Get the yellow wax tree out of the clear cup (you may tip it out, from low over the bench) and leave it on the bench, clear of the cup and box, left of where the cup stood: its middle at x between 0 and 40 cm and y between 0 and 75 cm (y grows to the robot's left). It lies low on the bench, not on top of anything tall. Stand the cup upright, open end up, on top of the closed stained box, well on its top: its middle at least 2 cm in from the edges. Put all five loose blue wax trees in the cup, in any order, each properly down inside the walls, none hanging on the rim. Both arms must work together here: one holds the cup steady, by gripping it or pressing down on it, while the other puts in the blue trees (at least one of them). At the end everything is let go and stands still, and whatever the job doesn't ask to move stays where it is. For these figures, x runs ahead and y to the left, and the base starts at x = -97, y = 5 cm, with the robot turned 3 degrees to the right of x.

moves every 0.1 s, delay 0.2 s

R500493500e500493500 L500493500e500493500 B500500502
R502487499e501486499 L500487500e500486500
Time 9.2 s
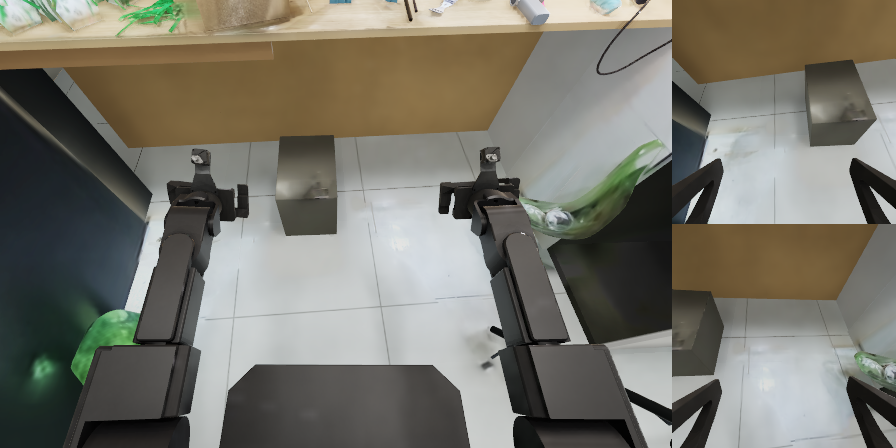C559 R574630357508551586599487499099e581608239 L439632356489554583599513504099e435608239

R502480499e501479499 L500480499e500479500
R501474499e501473499 L500474499e500473500
R502469499e501468499 L500469500e500468500
R502465499e501465499 L500465500e500464500
R502461499e500461499 L500462500e500461500
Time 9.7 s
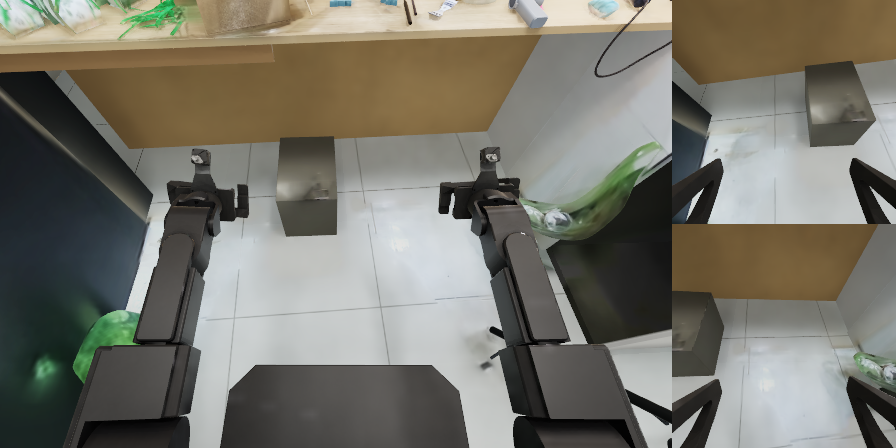C559 R569632351508551585599487499099e576611233 L434635350489554583599513504099e431611233

R501456500e500457499 L501457501e501457500
R501455501e500453499 L500456501e501453500
R502456501e500449499 L500456502e501449500
R502455501e499445499 L499456502e501445500
R502454502e498442499 L499455502e502442500
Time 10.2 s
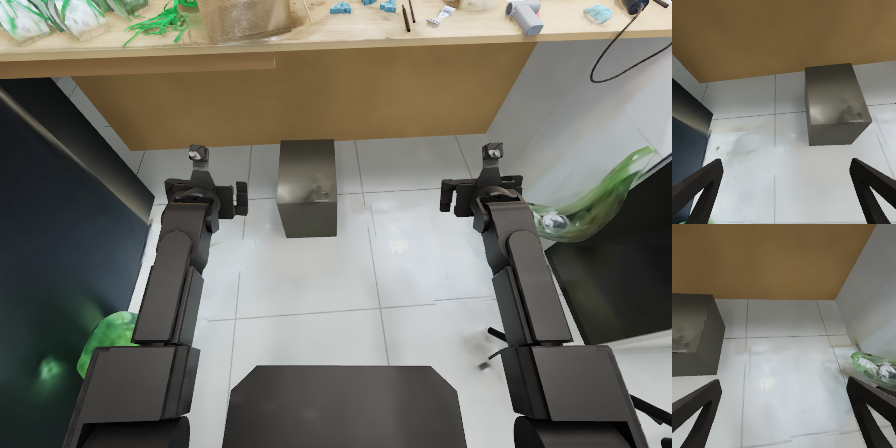C560 R572625351508553585599488498099e579607234 L437628350489555582599513505099e433607233

R501453502e497438499 L500454503e503438499
R501460502e496441498 L500460503e504441499
R502461502e495438497 L500460503e506438499
R502467501e495441497 L500466503e506441499
R502463501e495437497 L499462503e506437499
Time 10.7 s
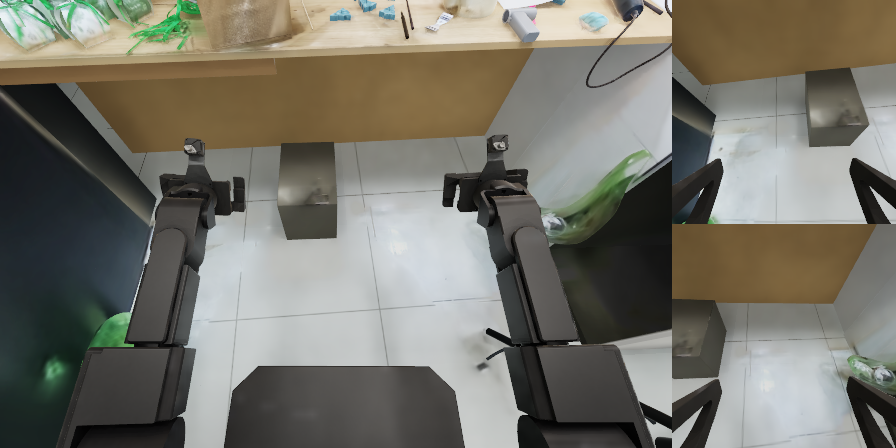C561 R570623344509552585599487497099e577608227 L435626344489556582599513504099e429608228

R502466501e495440497 L499466503e506440499
R502462502e494436497 L499462503e506436499
R502466501e494439497 L499465503e507439499
R502469502e494442496 L500468504e507442499
R502466501e494438496 L500466503e507438499
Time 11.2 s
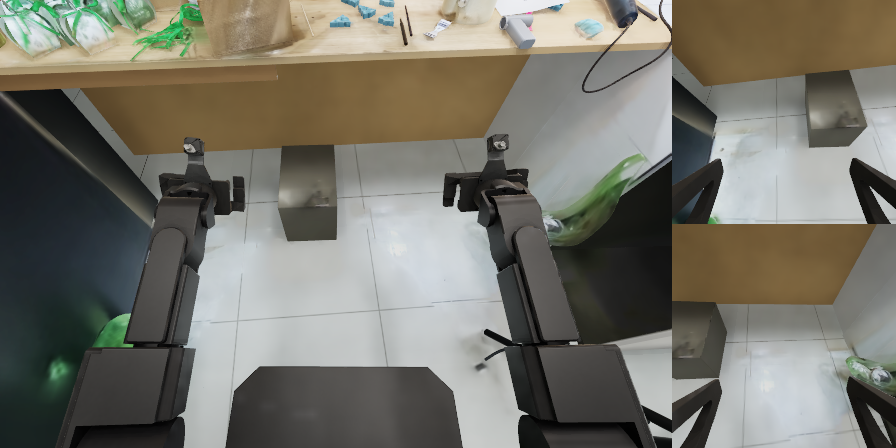C560 R572621351508552585599487498099e581607234 L437624349489556582599513505099e432606233

R503470500e494441496 L500469502e507441499
R502466501e494437496 L500465503e507437499
R503469500e494440496 L500468503e507440499
R502465501e494436496 L499464503e507436499
R503468501e494439496 L500467503e507439499
